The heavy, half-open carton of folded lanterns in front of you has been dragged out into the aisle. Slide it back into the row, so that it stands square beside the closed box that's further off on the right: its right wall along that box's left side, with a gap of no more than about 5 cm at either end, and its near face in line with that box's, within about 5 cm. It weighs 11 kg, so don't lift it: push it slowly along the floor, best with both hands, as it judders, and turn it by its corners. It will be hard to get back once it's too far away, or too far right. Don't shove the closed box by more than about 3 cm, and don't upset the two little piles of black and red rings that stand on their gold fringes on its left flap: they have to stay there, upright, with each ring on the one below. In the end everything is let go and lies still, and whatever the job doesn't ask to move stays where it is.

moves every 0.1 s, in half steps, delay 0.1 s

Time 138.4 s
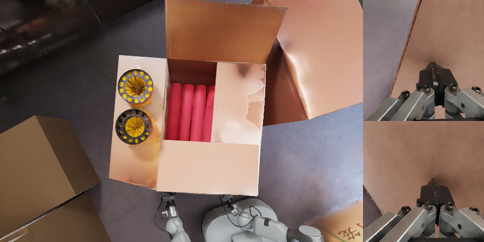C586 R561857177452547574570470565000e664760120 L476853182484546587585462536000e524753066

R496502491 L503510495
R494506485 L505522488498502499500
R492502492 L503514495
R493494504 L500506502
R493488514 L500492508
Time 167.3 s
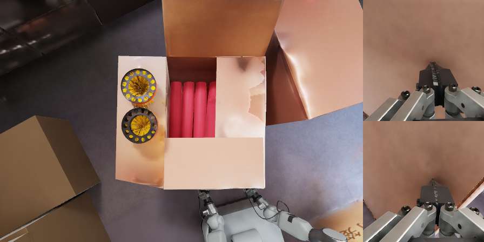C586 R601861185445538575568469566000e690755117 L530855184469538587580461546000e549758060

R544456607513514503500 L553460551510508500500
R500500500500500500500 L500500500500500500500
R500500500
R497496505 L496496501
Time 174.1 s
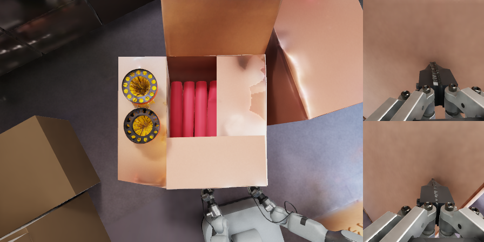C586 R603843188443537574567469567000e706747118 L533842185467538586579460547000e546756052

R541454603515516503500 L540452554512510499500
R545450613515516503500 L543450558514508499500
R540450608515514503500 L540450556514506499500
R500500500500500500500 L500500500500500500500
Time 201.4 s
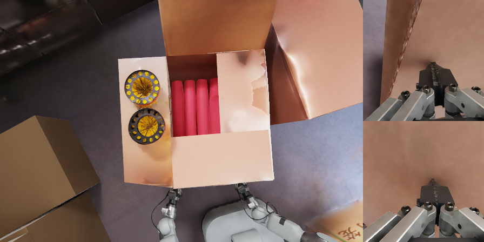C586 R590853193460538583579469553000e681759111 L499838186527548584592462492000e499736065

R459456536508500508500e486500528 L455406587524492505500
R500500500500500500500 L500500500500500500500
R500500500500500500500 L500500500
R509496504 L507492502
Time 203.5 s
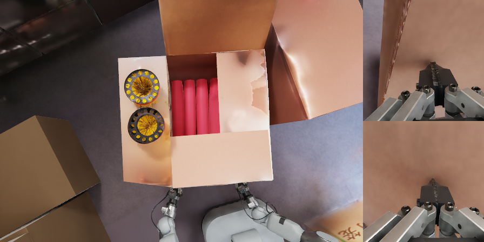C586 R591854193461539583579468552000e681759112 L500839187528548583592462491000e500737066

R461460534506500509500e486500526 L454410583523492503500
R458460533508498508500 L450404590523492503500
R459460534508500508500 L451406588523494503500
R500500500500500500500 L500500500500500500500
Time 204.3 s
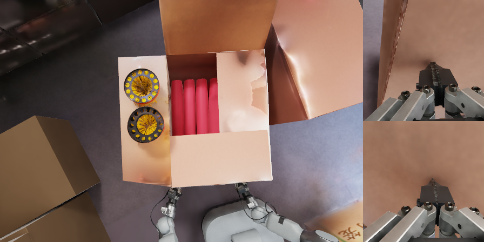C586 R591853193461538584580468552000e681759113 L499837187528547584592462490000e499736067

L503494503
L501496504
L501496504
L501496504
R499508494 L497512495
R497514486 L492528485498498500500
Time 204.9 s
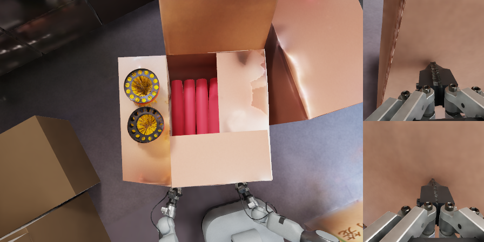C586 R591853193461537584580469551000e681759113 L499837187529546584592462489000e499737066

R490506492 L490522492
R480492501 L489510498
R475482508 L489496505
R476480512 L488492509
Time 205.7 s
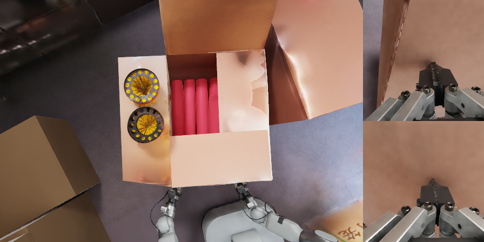C586 R590854193462538584580468551000e680759114 L499839187529548583592461490000e500737067

R456458531508500508500e484500527 L450410584524492505500
R454458532506500509500e482500527 L448404591526492504500
R500500500500500500500 L500500500500500500500
L500500500500500500500
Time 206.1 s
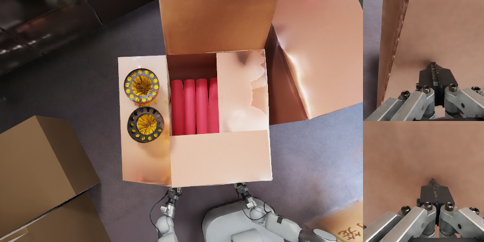C586 R590854194463538584580468550000e679759115 L498838188529547583592462490000e500737068

R506496499 L500496502
R506496499
hold
hold
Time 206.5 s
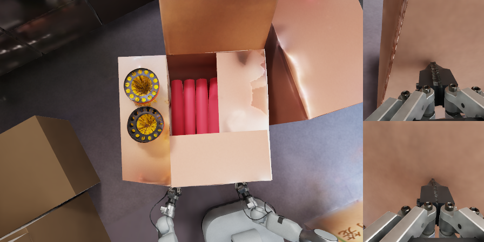C586 R591854194463538585580468550000e680759115 L499838188529547584592462489000e500737068

hold
R492504492500498502500 L497512495500498500500
R489510486500494502500 L494524485498496500500
R484504492 L492518492
R482494504 L489510498494498501500
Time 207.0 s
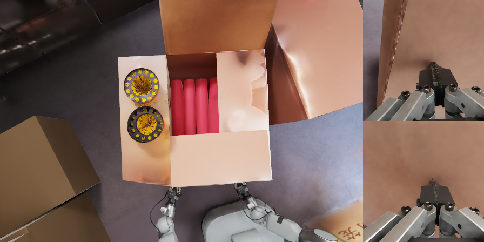C586 R590854193461537584580469551000e679759115 L499838188529545585592462489000e500738068

R478484511 L486504503494498501500
R479482513 L484500510
R480482513501500504500 L476480528503496503500
R476476518503500505500 L467460545509494504500
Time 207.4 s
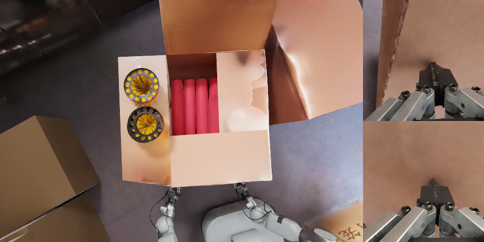C586 R589854193461538584580468552000e679759115 L499838188530547583591461489000e500737068

R471468525506498507500 L459442561515492505500
R464462531506500509500 L453424577519490504500
R462462532506500509500 L448416584519490504500
R460462532506500509500e481500525 L446410591522490505500
R460462532506502509500e481500525 L446412591521492503500
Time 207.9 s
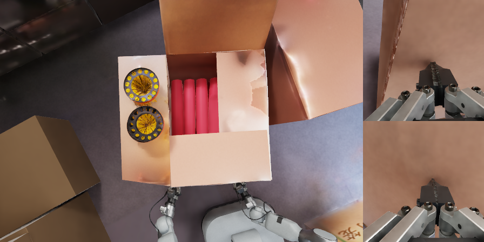C586 R588853193461538584580469551000e679759116 L498837188529546584592461489000e500737068

R500500500500500500500 L500500500500500500500
R500500500500500500500 L500500500500500500500
R506496501 L504490501
R506496501 L504494501
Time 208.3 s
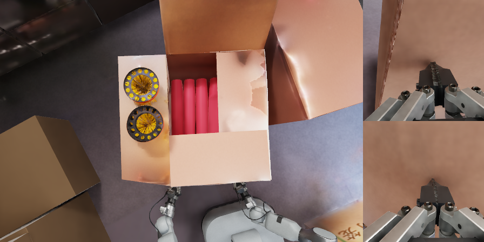C586 R589853194462538584581469550000e679758117 L498837188530545584591461489000e500737068

L502494501
hold
hold
R500504498 L498506499
R499508496 L495512495498500500500
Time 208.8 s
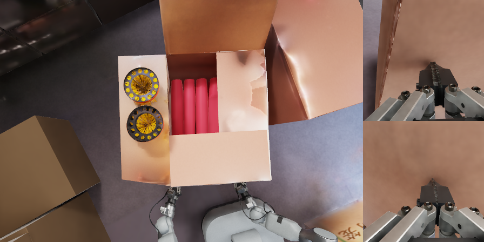C586 R589853194462538584581469550000e679758116 L499836188530545584591461488000e500737067

R499510494500498498500 L494518493
R496508493 L492522492495498503500
R494508491 L489526490495496503500
R494508491500496500500 L489530488493496504500
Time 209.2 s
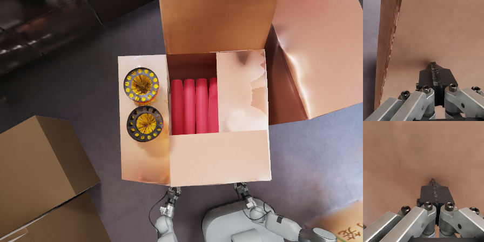C586 R590854193462538585581469550000e679759116 L499836188531544584591462487000e500737068

R491508490 L487534487492496502500
R494506491 L487534487492496502500
R492504494 L487534487492496502500
R500500500 L500500500500500500500
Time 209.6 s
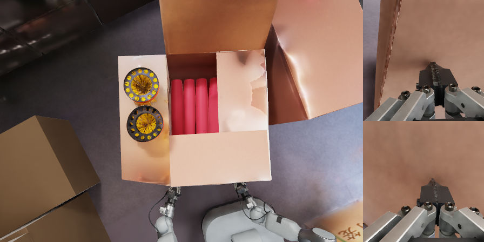C586 R590855193461538584580469551000e678759116 L499836188531543585591461486000e500737068

L500500500
L502496501
R496500499 L502496501
R493500498 L502496501
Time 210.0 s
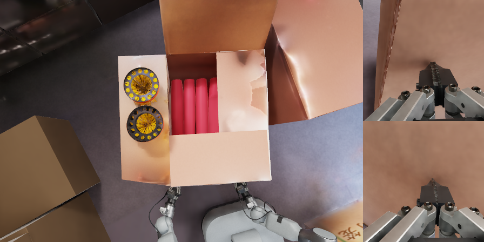C586 R590855193461538584580469551000e679759116 L499836188531543585591461486000e500737068

R496500499
R496500499
hold
hold
hold
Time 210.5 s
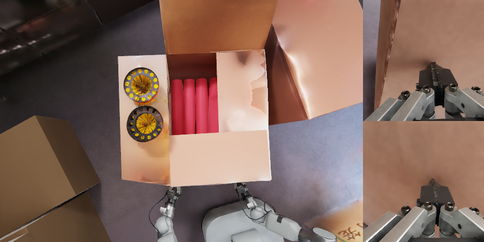C586 R590855193461538584580469551000e678759116 L499835188531544585591461487000e500737068

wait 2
R492496502 L491514498494498501500
R486492503502502500500 L483528496490496502500
R486488503 L481530496491494504500
R487488507 L478522503493494504500
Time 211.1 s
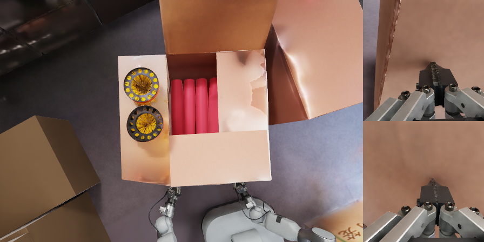C586 R587854193461537584580469551000e678759117 L499836188531545584591461487000e499737068

R491486513 L478516509493494504500
R493486512 L476512512497494503500
R495488512 L475510516499494502500
R495488512 L472506519501494504500
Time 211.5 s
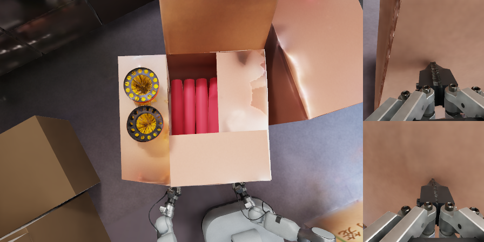C586 R587853193462538584580468551000e678759117 L499835188532546583591461487000e499736068

R493486514 L471502523501492504500
R493486514503500503500 L469498526503492503500
R492484516505500505500 L470496530503492503500
R492484516 L470496528503492503500
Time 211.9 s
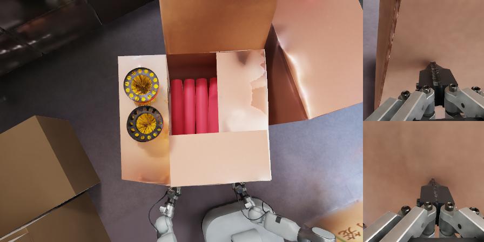C586 R587853193461538584580468551000e678759117 L499835188532545583591461486000e499736068

R493486514e497498515 L470496528501492504500
R493486514e500498516 L470496528501492504500
R491484514 L470496528503490503500
R492484516 L470496528503492503500
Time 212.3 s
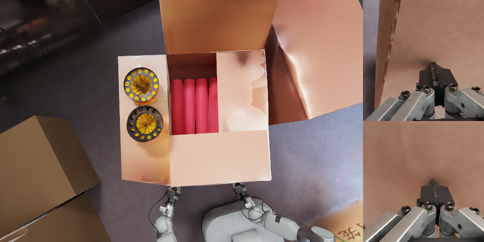C586 R587853193461537584580468551000e677759118 L499835188531546583591462487000e499736068

R494486516 L470496528502492501500
R493486514 L470496528502492501500
R491484514 L470496528501492504500
R492484516 L470496528501492504500
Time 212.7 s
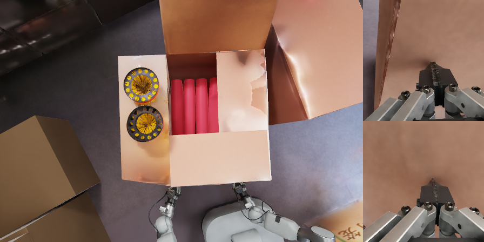C586 R587853193461537584580468551000e677759118 L499835188532545583591461486000e499736068

R494486516 L470496528503490503500
R493486514 L470496528503492503500
R493484514 L470496528503492503500
R493484514 L470496528502492501500
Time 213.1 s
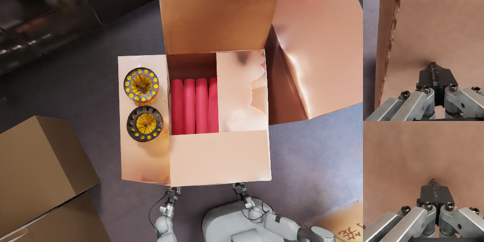C586 R587853193461537584580468551000e677759118 L499835188532545583591461486000e499736068

R500500500500500500500 L500500500500500500500
hold
L499506496
L499506496
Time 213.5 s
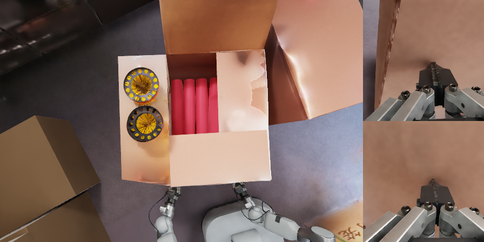C586 R587853193461537584580468551000e677759118 L499835188531545583591461486000e499736068

L499506496
L499506496
L499506496
L499506496
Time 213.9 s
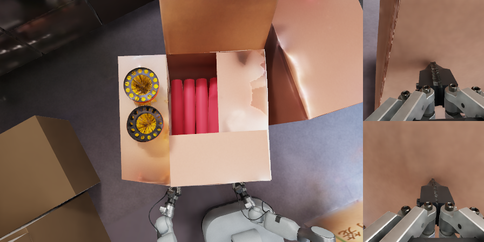C586 R587853193461537584580468551000e677759118 L499835188531545584591462486000e499736067

L499506496
L499504496
L499504496
L500504498
L500504498
L500504498
L500504498
L500504498
L500504498
L500504498
L500504498
R500498490 L499502488
R502498481 L501502477
R509510486 L491524481496498501500
R522526491498498499500 L478546493492494502500
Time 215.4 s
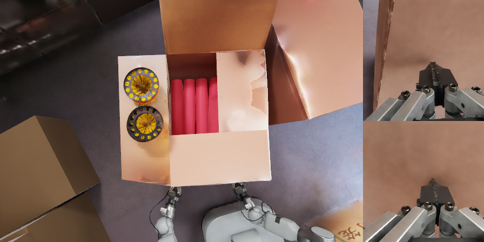C586 R586852193461536585581469550000e677759118 L499836186531545584591461487000e499736067

R516518500 L483528506494496501500
R504504507 L488500509
R494492510 L486486511
R492488510 L486484511
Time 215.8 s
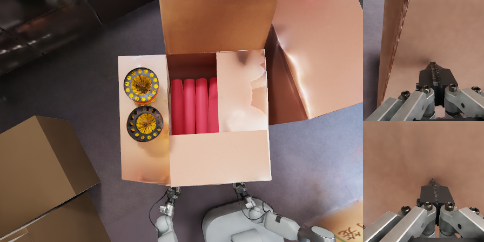C586 R587853193461537584580468551000e678758118 L497840188529548583592461490000e500738070

R487484515 L481470525507498502500
R484480518503500505500 L473452543513496503500
R477472524506500507500 L467432559517494504500
R472466531506500507500 L460414575521492503500
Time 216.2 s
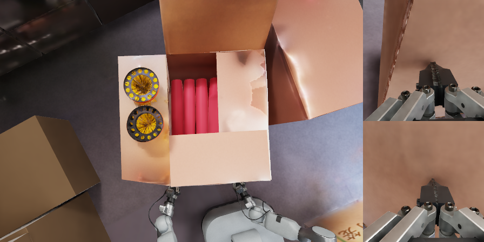C586 R587853194461538584580468551000e678758118 L497840188529548583592461490000e500737070

R471466532506500507500 L456408582523492503500
R469466532506502507500 L453402587525494502500
R471466532506502507500 L455406587525496502500
R500500500500500500500 L500500500500500500500
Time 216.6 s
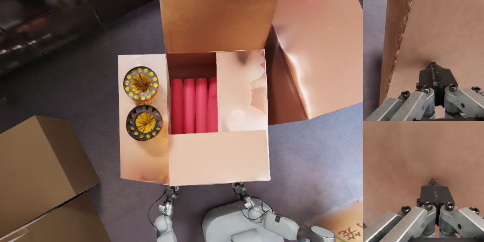C586 R585853194461538584580469551000e677759119 L495839189529548583592462490000e500737070

L500500500500500500500
R508498500 L507488502
R508498500 L505490503
R506498501 L505492503e500498498
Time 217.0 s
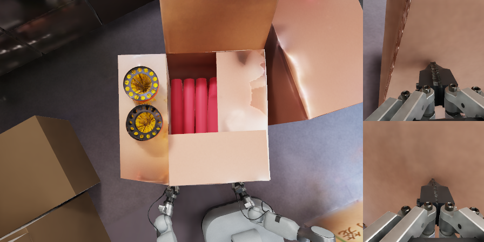C586 R585853194461537584580469551000e677759118 L495839189528547583592462491000e500737070

R506500501 L503492503
R506500501 L503492503
R508500490 L502492493
R507498480 L504492483
R511516485 L497508486
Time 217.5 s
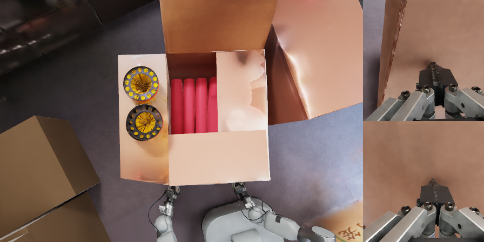C586 R586851193461536585581469550000e677759118 L497837189529546584592462489000e500738070

R517534492499500496500 L490526494499502502500
R511522502 L489514505
R499502506 L488498509
R490492509 L488490509
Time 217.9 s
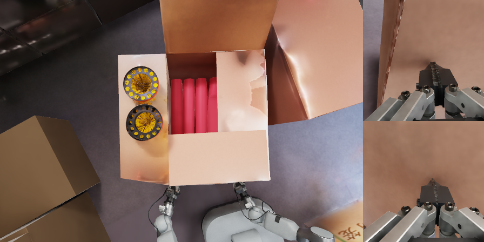C586 R587854194462537585580468550000e677759118 L496839189530546584592462489000e501738071

R490490511 L486486511
R485484514500500502500 L478466530506498501500
R482480519503500505500 L470446548513496503500
R477472524504500507500 L464428564519494504500
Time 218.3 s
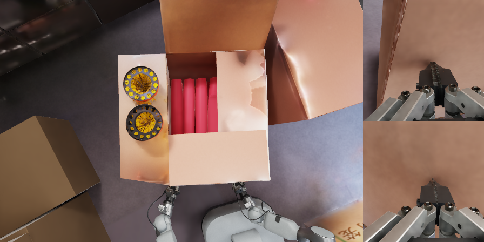C586 R587853194462538584580468550000e677759118 L496839189531547583591461488000e500738071

R471466532506500507500 L457410578523492503500
R468466530506500507500 L454404585523492503500
R466466531506502507500 L452398592525494502500
R500500500500500500500 L500500500500500500500
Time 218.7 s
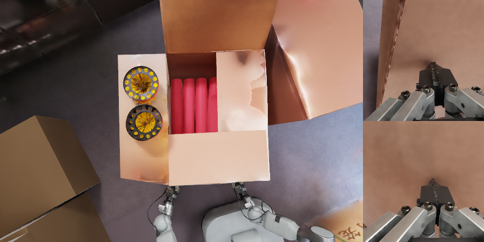C586 R586853194463538585581468550000e677759118 L496839189531547582591461488000e500738071

L500500500500500500500
R512500499 L502496501
R512500499
R510500500e504500499
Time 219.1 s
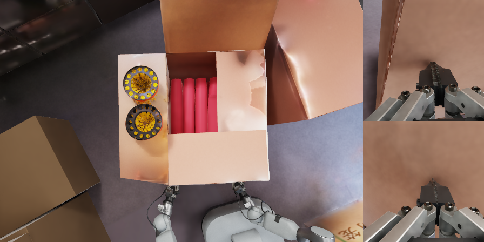C586 R586853194462537585581469550000e677759118 L496838190531547583591461488000e500738072

R508502500
R508504500
R508504500
R508504490 L502498491
R507502480 L502498481
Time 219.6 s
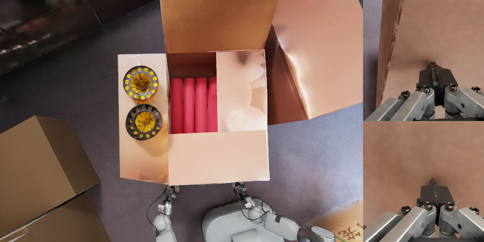C586 R587852194462537585581469550000e677759118 L496838190531546583591461487000e500738072

R504516483 L492512485499498502500
R500530490 L479528491495496503500
R494518499 L482518500
R489500507 L487502505
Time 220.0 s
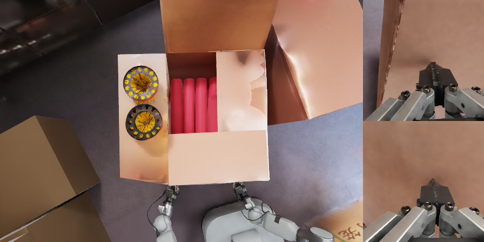C586 R587855193462537585581468550000e676759117 L495839189530546584592461489000e501738071

R484490510 L487494507
R484488510 L486490510
R480482513 L479472525505498503500
R476478518503500503500 L473454543513496503500
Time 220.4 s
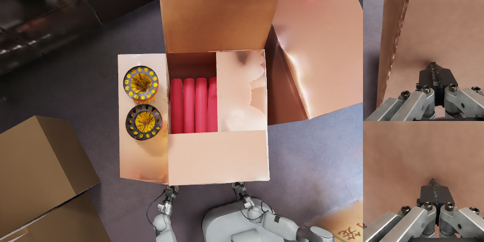C586 R586854194463539585580468550000e676759118 L495839190530548582591461489000e500738072

R471470523506500507500 L468438557517494504500
R464462531506500509500 L461422571519494504500
R458462533506500509500 L454414583521494503500
R455462533506502509500 L444404593523494503500
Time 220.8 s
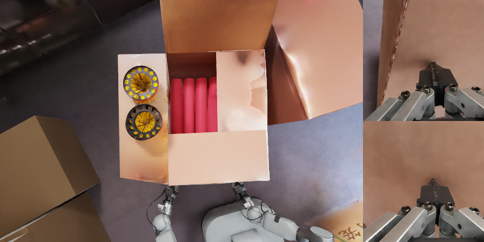C586 R586854194464539585581468549000e675759118 L494839190531547582591462488000e500738073

R459464534506502509500e475500523 L451408590523494503500
R500500500500500500500 L500500500500500500500
R500500500500500500500 L500500500500500500500
R497496505 L496490509
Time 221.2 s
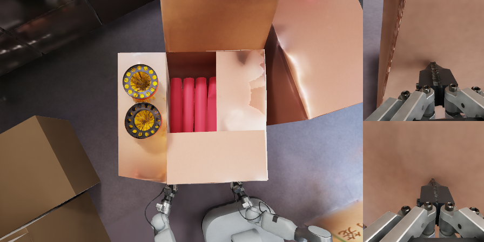C586 R584853194463538585581469549000e674759119 L493838191531547583592462487000e500738074

R499498502 L496492509
R499496502 L496492509
R499496502 L496492509
R499496494 L498492499
R498496484 L497490488
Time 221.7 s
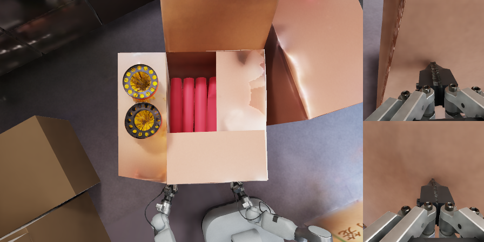C586 R584853194464538585582469548000e674759119 L493838191531546583591462487000e500738074

R499508486 L492504492
R500524492500496498500 L484528494497498503500
R495516497 L482524500495496503500
R489500505 L481516507493496504500
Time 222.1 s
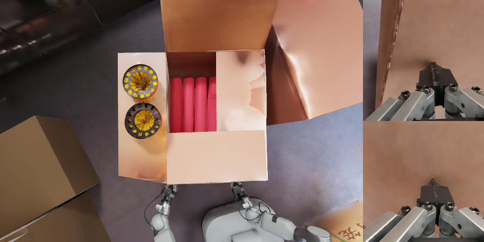C586 R584854194464537586582468548000e673759119 L494836191533544584591462485000e500738074

R481490509 L478510511493496504500
R479482513 L477506516495494503500
R473478517501498504500 L471488534503492503500
R470474522504498507500 L466472549509490504500
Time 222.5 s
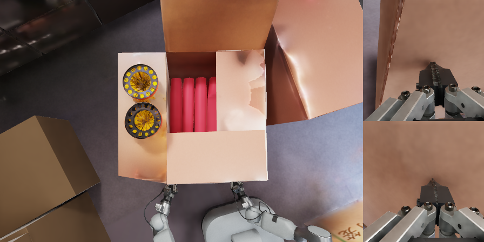C586 R584854194465539585581468549000e673759119 L494836191533546582591462485000e499737074

R463466527506498509500 L460456563513490503500
R459458534506498509500 L455438577517490502500
R453458536506500509500 L447430589519490502500
R447458537508500508500 L438422601519490504500
